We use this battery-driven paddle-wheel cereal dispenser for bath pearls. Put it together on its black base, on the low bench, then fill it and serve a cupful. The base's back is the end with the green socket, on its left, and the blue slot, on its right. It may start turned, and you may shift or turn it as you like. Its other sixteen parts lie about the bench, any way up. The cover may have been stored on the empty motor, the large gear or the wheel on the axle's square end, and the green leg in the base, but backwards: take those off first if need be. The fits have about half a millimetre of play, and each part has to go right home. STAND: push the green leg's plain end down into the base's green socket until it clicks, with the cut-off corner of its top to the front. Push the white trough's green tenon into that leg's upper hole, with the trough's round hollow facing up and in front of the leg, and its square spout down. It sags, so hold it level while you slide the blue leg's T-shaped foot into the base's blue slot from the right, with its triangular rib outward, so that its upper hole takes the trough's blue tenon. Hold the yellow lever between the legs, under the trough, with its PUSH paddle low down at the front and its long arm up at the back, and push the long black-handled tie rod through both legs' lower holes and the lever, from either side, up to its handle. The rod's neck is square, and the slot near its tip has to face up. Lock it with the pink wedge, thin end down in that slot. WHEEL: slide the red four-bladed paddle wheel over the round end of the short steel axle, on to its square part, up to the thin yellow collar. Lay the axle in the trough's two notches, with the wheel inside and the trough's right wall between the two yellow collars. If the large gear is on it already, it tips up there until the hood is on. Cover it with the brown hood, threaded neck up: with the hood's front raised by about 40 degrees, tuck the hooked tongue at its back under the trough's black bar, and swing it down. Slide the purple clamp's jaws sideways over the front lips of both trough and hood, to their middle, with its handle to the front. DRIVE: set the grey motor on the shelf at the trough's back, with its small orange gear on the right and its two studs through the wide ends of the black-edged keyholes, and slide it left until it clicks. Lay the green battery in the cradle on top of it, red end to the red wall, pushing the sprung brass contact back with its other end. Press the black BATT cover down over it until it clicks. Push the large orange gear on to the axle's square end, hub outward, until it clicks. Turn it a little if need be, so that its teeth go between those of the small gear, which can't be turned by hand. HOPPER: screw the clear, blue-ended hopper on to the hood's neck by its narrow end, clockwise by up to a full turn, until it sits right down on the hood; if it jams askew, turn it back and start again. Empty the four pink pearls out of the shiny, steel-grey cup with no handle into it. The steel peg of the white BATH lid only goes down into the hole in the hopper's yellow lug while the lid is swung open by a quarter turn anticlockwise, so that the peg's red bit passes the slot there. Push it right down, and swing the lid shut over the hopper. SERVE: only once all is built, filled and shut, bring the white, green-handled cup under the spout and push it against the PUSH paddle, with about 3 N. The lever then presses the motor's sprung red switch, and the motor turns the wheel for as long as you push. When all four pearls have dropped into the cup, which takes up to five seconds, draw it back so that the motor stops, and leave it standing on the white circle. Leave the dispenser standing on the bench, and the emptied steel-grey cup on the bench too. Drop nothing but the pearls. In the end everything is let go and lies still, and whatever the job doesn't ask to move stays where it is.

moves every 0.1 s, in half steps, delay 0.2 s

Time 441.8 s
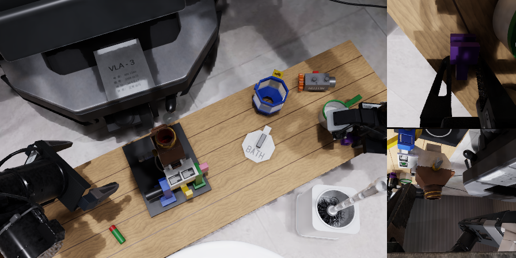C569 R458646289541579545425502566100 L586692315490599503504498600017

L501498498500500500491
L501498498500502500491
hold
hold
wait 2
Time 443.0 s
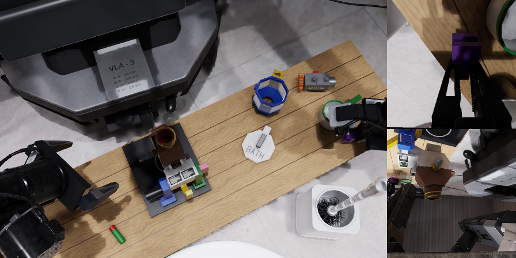C569 R458646289541579545425502566100 L585684315490599502504498600010

L429476532520440499491
L423482530516440497491
L421480525513440492491
L415478523512440491491
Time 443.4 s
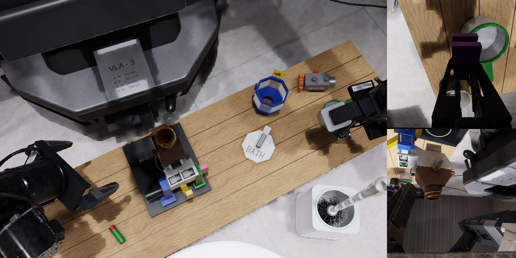C569 R458646289541579545425502566100 L576675320490599510464488593010

L403478520508440490491
L398478518507440488491
L383478513504442489491
L376478508502442490491
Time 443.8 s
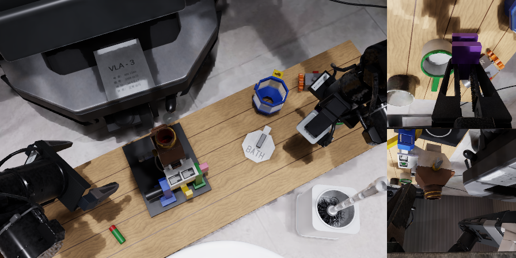C569 R458646289541579545425502566100 L560671324494599514425486565010

L367480503497444490491
L365482503495444490491
L361482497492448493491
L361484497491452495491
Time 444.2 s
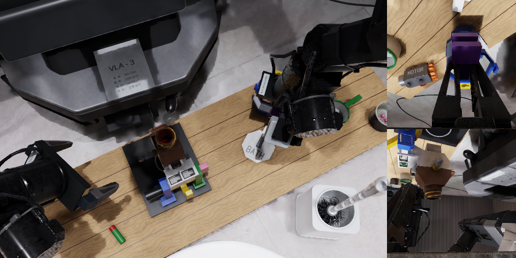C569 R458646289541579545425502566100 L537667324498599512403496523010

L362484495488454498491
L362484493488452498491
L363486491487452500491
L362486489485454501491
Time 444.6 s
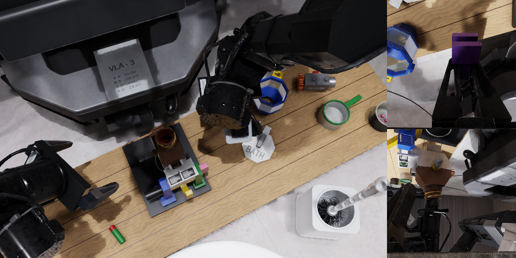C569 R458646289541579545425502566100 L511663323501600504401502483010

L407506486491474501491
L452526485497494503491
L485524488
L491512495
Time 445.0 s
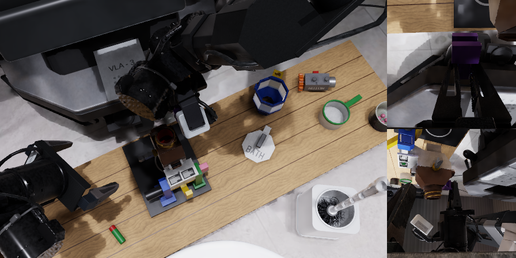C569 R458646289541579545425502566100 L490662321501600497409499458010

L492504497
L494502498
L496502501
hold
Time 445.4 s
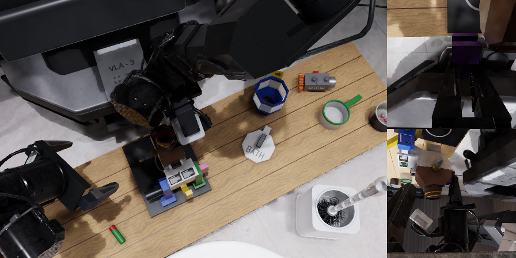C569 R458646289541579545425502566100 L488665319501600497410499457010

hold
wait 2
L497502501
L496502501
L494502498
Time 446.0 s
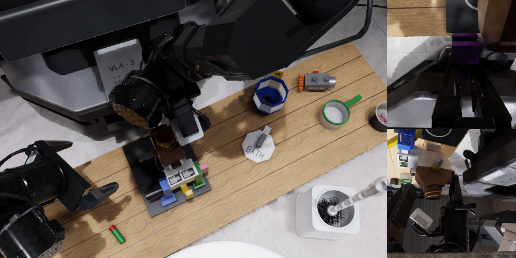C569 R458646289541579545425502566100 L488665319501600497410499457010

L494502498
L494502498
L494502498
L492500497
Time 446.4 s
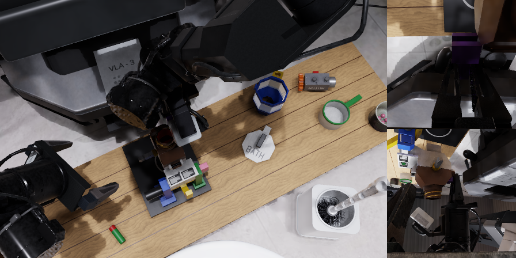C569 R458646289541579545425502566100 L487665319501600497410499457010

L493498495
L493498495
L493500495
L492500497
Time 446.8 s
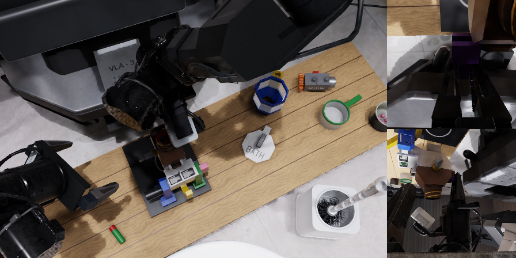C569 R458646289541579545425502566100 L485665318500600497410499457010

L492500497
L495500496
hold
hold
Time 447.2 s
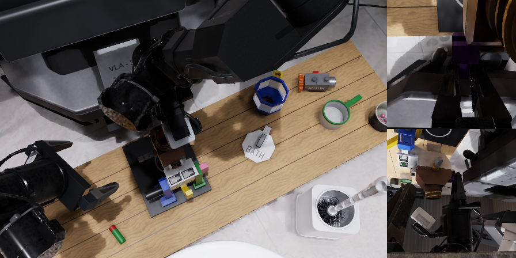C569 R458646289541579545425502566100 L484665318501600497410500457010

hold
L495500496
L491500495
L488500493
L488500493
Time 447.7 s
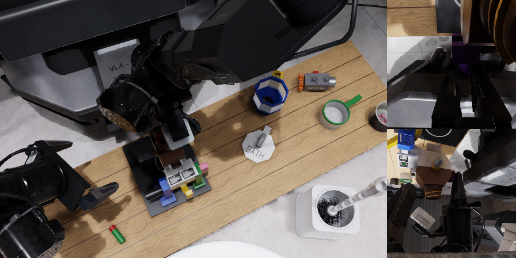C569 R458646289541579545425502566100 L484665317501600497410500457010

L487500495
L485500495
L484498492
L485498495
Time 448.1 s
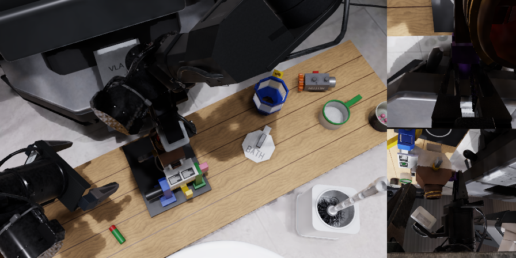C569 R458646289541579545425502566100 L482665317502600497409501458010

L491500497
L494500498
hold
hold
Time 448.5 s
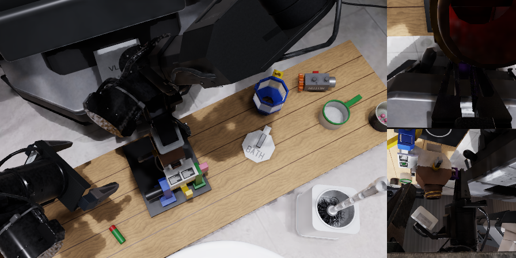C569 R458646289541579545425502566100 L480665316501600497410500457010

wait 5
L498500499500500500515
L500500500501500498515
L500500500501500498512
hold
hold
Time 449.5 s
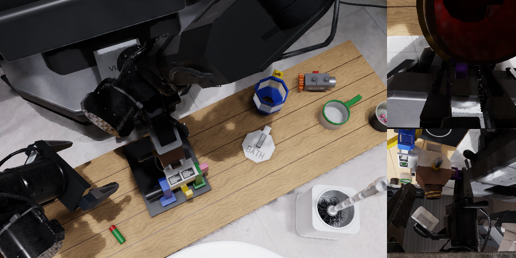C569 R458646289541579545425502566100 L479665316501600497410500457023

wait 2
L504488501
L503476503
L500450500
L497430497
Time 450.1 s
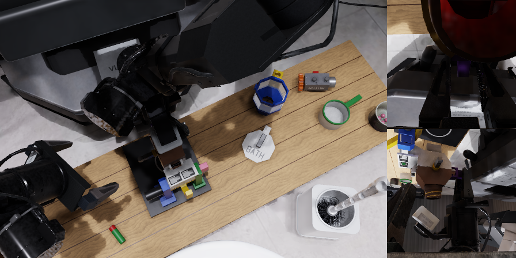C569 R458646289541579545425502566100 L480664316502600498410501457024

L498450495
L498478493
L501496496
hold
